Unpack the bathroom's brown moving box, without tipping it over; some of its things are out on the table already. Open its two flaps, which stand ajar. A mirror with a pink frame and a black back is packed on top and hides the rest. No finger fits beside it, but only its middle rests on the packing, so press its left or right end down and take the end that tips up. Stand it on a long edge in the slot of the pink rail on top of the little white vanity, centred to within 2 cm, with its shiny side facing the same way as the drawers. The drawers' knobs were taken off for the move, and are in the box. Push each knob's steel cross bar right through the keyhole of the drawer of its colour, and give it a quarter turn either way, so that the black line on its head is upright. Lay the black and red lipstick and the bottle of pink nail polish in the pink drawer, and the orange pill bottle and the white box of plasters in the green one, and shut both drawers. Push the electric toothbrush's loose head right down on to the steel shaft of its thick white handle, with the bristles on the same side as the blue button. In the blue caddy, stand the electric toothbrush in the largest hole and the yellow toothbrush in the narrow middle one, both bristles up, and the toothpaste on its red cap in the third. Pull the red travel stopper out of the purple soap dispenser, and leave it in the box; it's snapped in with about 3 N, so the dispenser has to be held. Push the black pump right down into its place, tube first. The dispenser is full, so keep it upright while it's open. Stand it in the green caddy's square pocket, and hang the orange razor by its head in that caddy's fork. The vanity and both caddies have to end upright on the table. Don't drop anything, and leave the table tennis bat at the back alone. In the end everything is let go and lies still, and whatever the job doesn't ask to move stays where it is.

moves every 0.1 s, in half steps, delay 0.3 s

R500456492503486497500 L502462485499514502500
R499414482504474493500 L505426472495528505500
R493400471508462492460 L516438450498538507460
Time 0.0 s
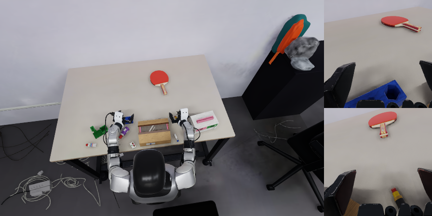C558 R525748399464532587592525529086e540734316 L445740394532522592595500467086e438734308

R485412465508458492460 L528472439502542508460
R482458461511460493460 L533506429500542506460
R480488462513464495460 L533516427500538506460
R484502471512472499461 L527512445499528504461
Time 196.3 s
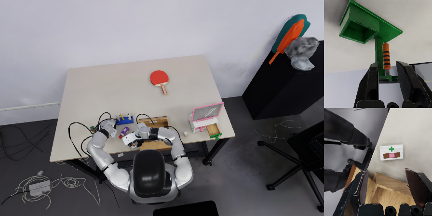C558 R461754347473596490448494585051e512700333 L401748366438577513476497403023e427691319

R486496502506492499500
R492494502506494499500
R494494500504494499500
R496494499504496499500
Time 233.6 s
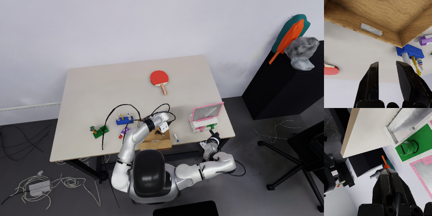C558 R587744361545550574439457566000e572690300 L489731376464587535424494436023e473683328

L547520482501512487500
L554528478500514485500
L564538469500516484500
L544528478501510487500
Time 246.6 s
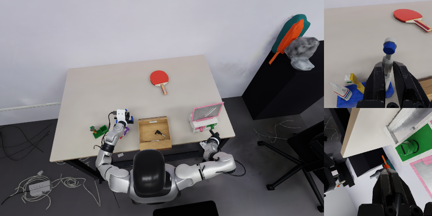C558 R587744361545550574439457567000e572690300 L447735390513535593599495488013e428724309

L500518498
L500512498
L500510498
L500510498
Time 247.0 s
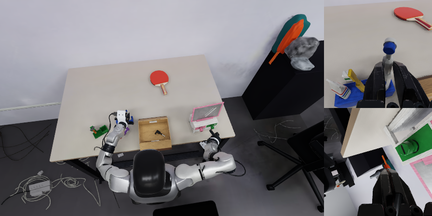C558 R587744361545550574439457567000e572690300 L447738391513535593599495488013e428725308

L500510498
L498510499
L500506498
L500506498
L500504498
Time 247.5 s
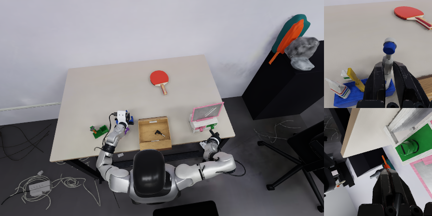C558 R587744361545550574439457567000e572690300 L447738390513535593599495488013e428725308

L500504498
L500504498
L500504498
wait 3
L500502500498500500514
L500504500498500500513
L500502500500500500510
L499490504
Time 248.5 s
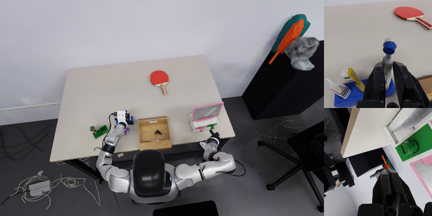C558 R587744361546550574439457567000e572690300 L447738390513536592599495488015e428725308

L501490504
L501492504
L500492502
L498488484
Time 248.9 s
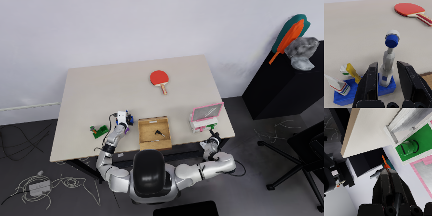C558 R587744361546550574439457567000e572690300 L447740390513537592599496488025e428726308

L495480464
L498468453507502511519
L504458451514502521519
L507458469521502532509
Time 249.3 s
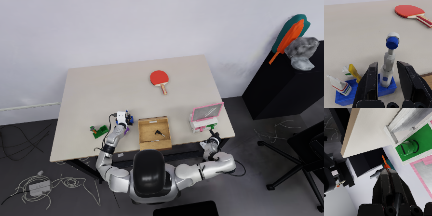C558 R587744361546550574439457567000e572690300 L446738389512536592599496488025e427726307

L509464485524502535500
L506470499525500539500
L504470501525498539500
L503468503525498541500
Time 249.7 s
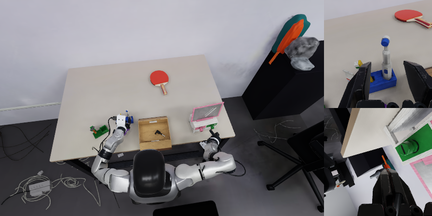C558 R587744361546550574439457567000e572690300 L447731382508528596598513488043e423725302

L505466503527500541500
L505468503527500541500
L504468501527500541500
L504468501527500541500
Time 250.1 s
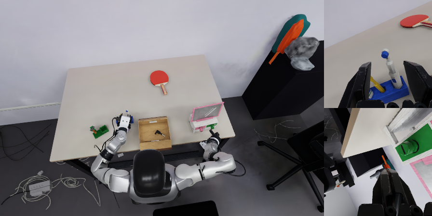C558 R587744361546550574439457567000e572690300 L447727382504517599594534491043e423724302

L504468501527500541500
L507472502525502539500
L506474500525504541500
L504480501523504542500
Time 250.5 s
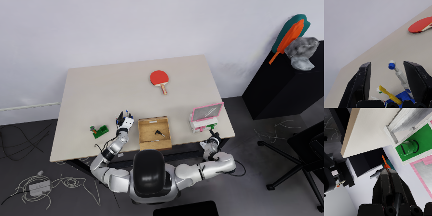C558 R587744361546550574439457567000e572690300 L448721383502500600581559498043e422722303

L506484500523506542500
L508488500523508540500
L510492498523510540500
L510496498521512540500
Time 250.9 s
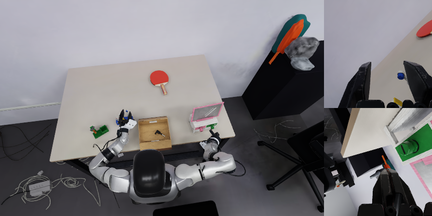C558 R587744361546550574439457567000e572690300 L450717383507488599567574504043e421721303

L512498497519514541500
L512502497517516541500
L513508495517518541500
L513514495514518540500
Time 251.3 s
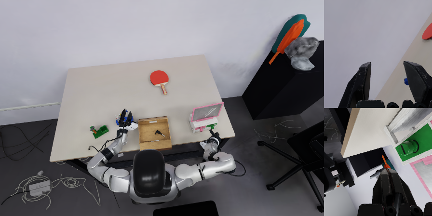C558 R587744361546550574439457567000e572690300 L452715383519478596546588511043e420719303

L513516495512520540500
L513518495512520540500
L511522493510520539500
L512528491508522539500
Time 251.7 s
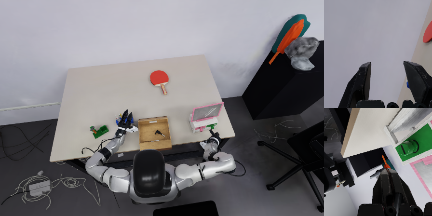C558 R587744361546550574439457567000e572690300 L455717382536476590525596515043e419716303

L510530491506522538500
L508532492506522538500
L506532492504522538500
L502532491502522539500
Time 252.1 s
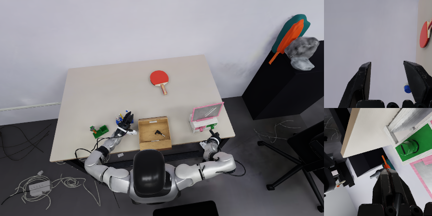C558 R587744361546550574439457567000e572690300 L459721380554482582504598519043e419714305

L498532490502522539500
L493534489500520539500
L491534490500518539500
L489532490500518541500
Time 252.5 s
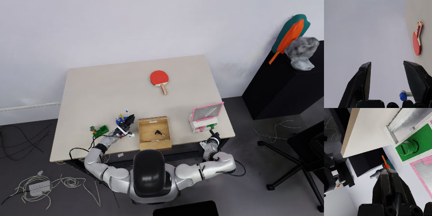C558 R587744361546550574439457567000e572690300 L461726378570495572485596522043e419711307

L487530491500518541500
L483530492498516542500
L481530490496516540500
L479530491496514540500
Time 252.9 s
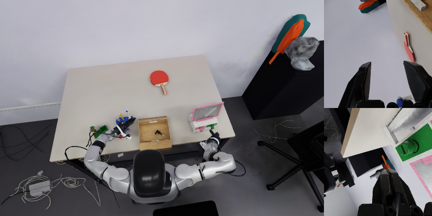C558 R587744361546550574439457567000e572690300 L461731376578513562465590526043e419707309

L477530489496514542500
L475528490496514542500
L473528490496514542500
L470528489496512542500
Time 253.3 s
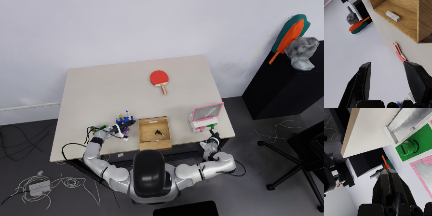C558 R587744361546550574439457567000e572690300 L460736374579533552446579530043e420703311

L470526489496512542500
L468526490496512542500
L470526489494514543500
L468526488494512543500
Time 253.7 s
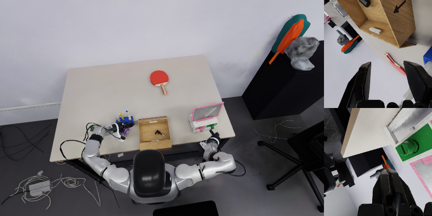C558 R587744361546550574439457567000e572690300 L456740372572554544431563535043e421699313

L468526488495512545500
L468526488495512545500
L466524488495512545500
L464524489495510545500
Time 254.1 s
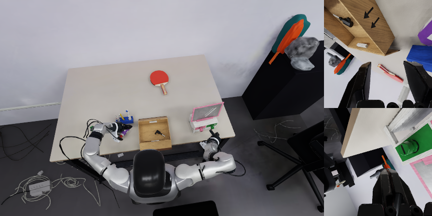C558 R587744361546550574439457567000e572690300 L452744370559572536420545540043e422696314

L464522489497510544500
L466520490496510540500
L469518491497508536500
L473514492497506530500
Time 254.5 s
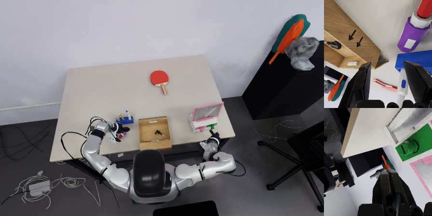C558 R587744361546550574439457567000e572690300 L447748367540586530414523546043e423693315

L481508497499504519500
L485506498498504517500
L484506500498502517500
L481506499499504521500
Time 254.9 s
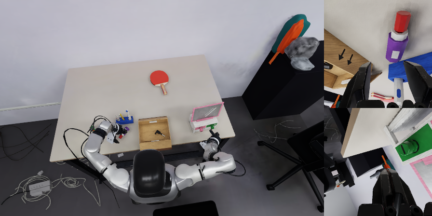C558 R587744361546550574439457567000e572690300 L443750365527592527414510550043e424692316

L479506499499504521500
L483504498500504516500
L490502501501500510500
L492500502
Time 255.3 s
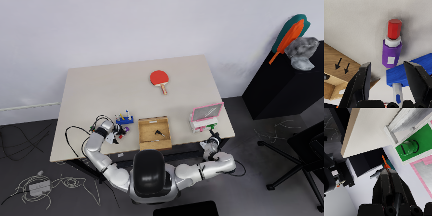C558 R587744361546550574439457567000e572690300 L441752365518595525415502553043e424691317

L495498503
L497498505
L497496505
L497496505
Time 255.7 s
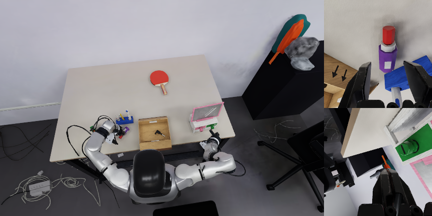C558 R587744361546550574439457567000e572690300 L440753364513596524416497554043e425691317

L497498505
hold
hold
hold
hold
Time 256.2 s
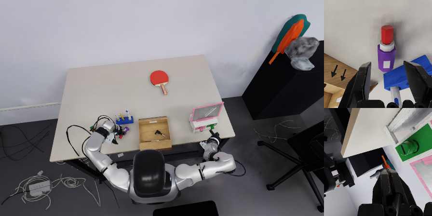C558 R587744361546550574439457567000e572690300 L439752364512596525416497554043e425691317

L503516505
L507530511
L505536511
L501532510
L498526507
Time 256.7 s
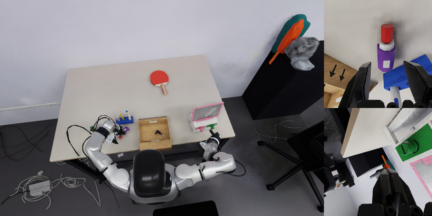C558 R587744361546550574439457567000e572690300 L440754365513596525416497554043e425691318

L499522504
L497520503
L497516503
L496516501
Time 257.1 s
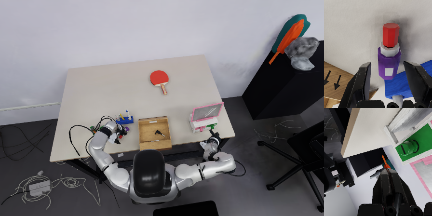C558 R587744361546550574439457567000e572690300 L441759367513596525416497554043e427695320

L496518501
L496518499e508500506
L496512499500500500495e505496505
L495508497498500499495
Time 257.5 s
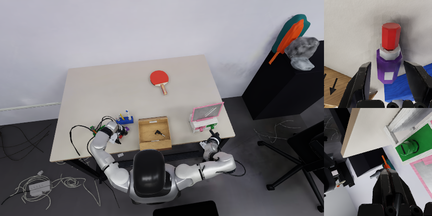C558 R587744361546550574439457567000e572690300 L442761368513596525416497554043e428696321

L498504499
hold
hold
hold
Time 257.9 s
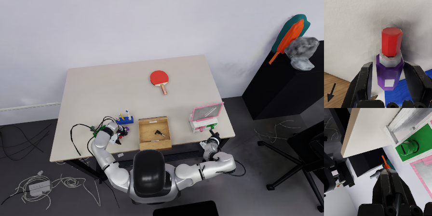C558 R587744361546550574439457567000e572690300 L441763368513596525416497554039e429696322

L498500499500500500461
L498500499500500500461
L500500500500500500471
L500500500500500500471
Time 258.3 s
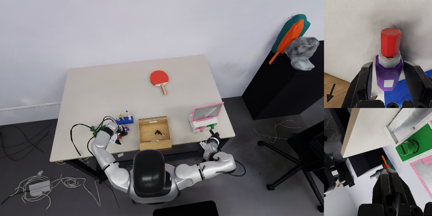C558 R587744361546550574439457567000e572690300 L441763368513596525416497554030e429696322

L500500500500500500471
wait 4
L503464497500496494490
L505426497500494485490
L512434491497488472490
L519466487495484464490
L519482487496480460490
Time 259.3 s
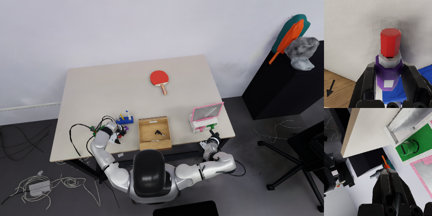C558 R587744361546550574439457567000e572690300 L440756369515595527414499552030e428694320

L518482491498478459490
L518484491498478459490
L519482493499478457490
L519482493499478457490
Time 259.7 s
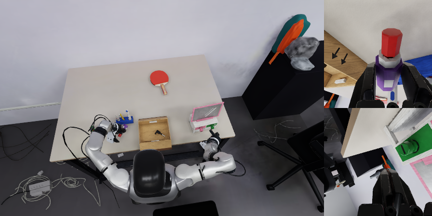C558 R587744361546550574439457567000e572690300 L442751367530591527411516543030e425691317

L519480495499478457490
L520480497499478457490
L518478497499478457490
L518476499499478457490
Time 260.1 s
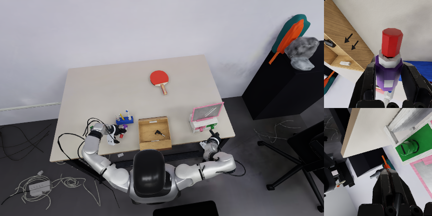C558 R587744361546550574439457567000e572690300 L444748365549581532413541529030e421693313

L518476499497478457490
L519476501495476456490
L516476504493476456490
L516476506491476457490
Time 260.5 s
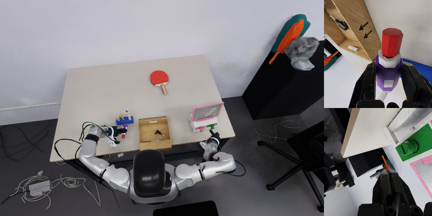C558 R587744361546550574439457567000e572690300 L446745364561570538421558518030e419695310

L514476507490476459490
L515476509486474460490
L511478510484474461490
L511478512481474459490
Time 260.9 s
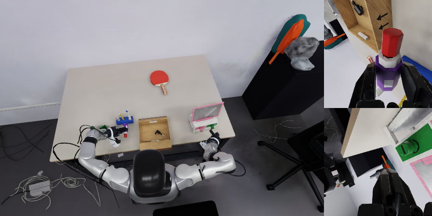C558 R587744361546550574439457567000e572690300 L448742365570557544435576505030e417697308

L512480513480476462490
L515478517478476462490
L513480519476478463490
L512480522474478463490
